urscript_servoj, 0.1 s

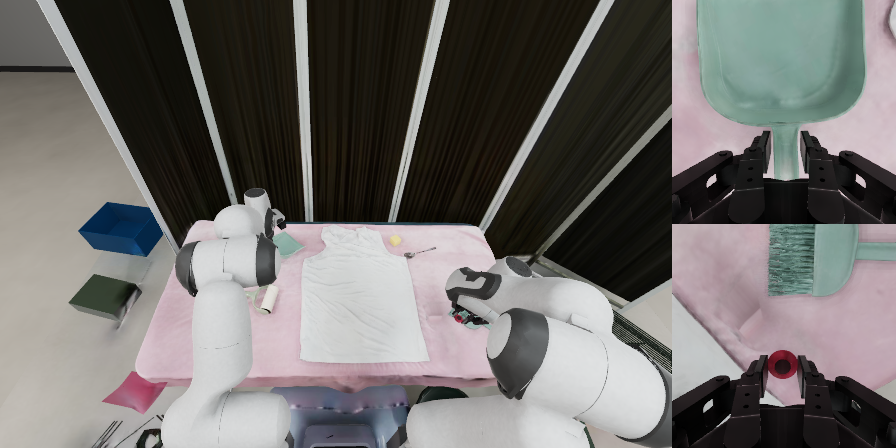R joints 2 -11 -27 -158 6 149 -35, 362 -390 126, 7 13 -99, -64 -76 -14, 26. L joints 3 39 4 -98 -4 136 9, 668 326 56, -1 0 -100, -71 -70 1, 27. Camera -129 33 1085, 69 1 -73, 3 -100 1
servoj([0.0320, -0.1873, -0.4702, -2.7647, 0.1131, 2.6037, -0.6163]) # right
rq_move(176) # right
servoj([0.0558, 0.6792, 0.0674, -1.7052, -0.0673, 2.3704, 0.1602]) # left
rq_move(175) # left

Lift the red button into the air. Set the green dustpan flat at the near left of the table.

rq_move(254) # right
servoj([0.0524, 0.6509, 0.0679, -1.7306, -0.0640, 2.3723, 0.1627]) # left
rq_move(255) # left
